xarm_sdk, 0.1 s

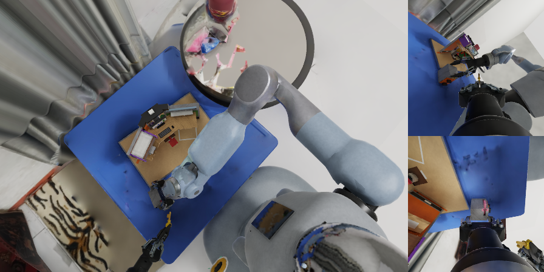R 367 206 74, 19 46 -87, -92 38 0, 64. L 261 229 173, 17 -97 -16, -50 -22 84, 5. Camera 267 52 1304, 10 -11 -99, -73 -69 0
right.set_servo_cartesian([367.4, 206.2, 74.0, 180.0, 29.7, -112.6])
right.set_gripper_position(526)
left.set_servo_cartesian([260.7, 228.7, 173.0, 100.6, -31.8, 4.4])
left.set_gripper_position(38)

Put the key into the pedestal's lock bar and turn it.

right.set_servo_cartesian([367.7, 206.0, 74.0, 180.0, 29.7, -112.6])
right.set_gripper_position(190)
left.set_servo_cartesian([245.6, 229.8, 140.6, 96.9, -25.3, 12.2])
left.set_gripper_position(0)
